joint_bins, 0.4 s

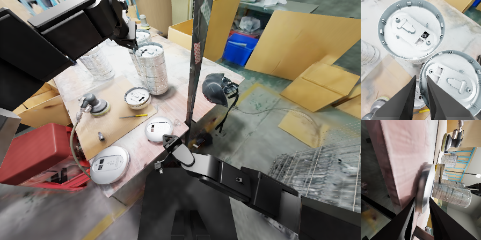R joints -5 13 63 -116 69 38 30, 379 98 21, 70 60 -39, 27 28 92, 28. L joints 79 -36 -72 78 72 33 -69, 745 239 238, 53 -5 -84, -9 -100 0, 22. Torso joints 140. Base. Camera 215 27 461, 51 1 -86, -1 -100 -1

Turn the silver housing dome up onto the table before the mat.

130 133 126 108 119 148 136 88 127 128 128 128 128 128 128 25 128 128 128 128
